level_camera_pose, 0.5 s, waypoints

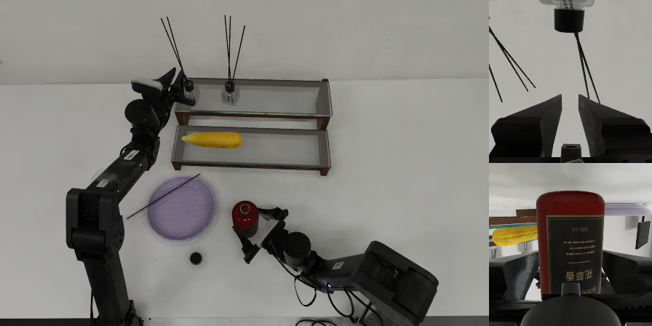R -15 840 275, -75 19 64, -65 0 -76, 69. L -193 650 625, 34 -15 93, -93 5 35, 19. Camera 906, -2 88 47, 100 2 0
R496710319425519564435500424069 L452662406534485593407505535019

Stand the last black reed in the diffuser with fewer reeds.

R496710319425519564435500424028 L448679384547535581415492553018
